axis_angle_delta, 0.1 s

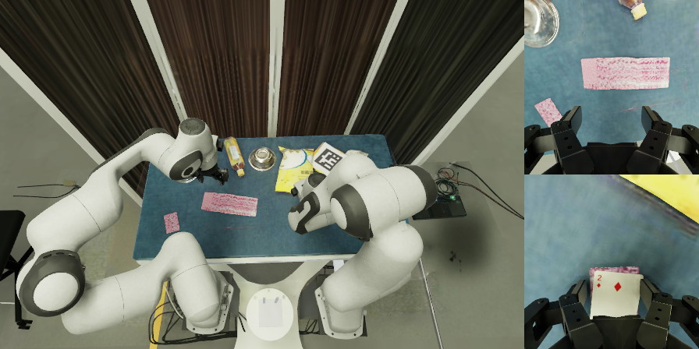R 317 -135 14, 1 -1 -100, 49 -87 1, 61. L 352 245 242, 0 0 -100, -12 -99 0, 68. Camera -133 39 1189, 48 2 -88, 3 -100 0

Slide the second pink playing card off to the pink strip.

right position: -0.1 -0.6 1.0; rotation: 0.08 0.09 -0.99 6.1; gripper: 6.1
left position: 0.0 0.0 0.0; gripper: 6.8
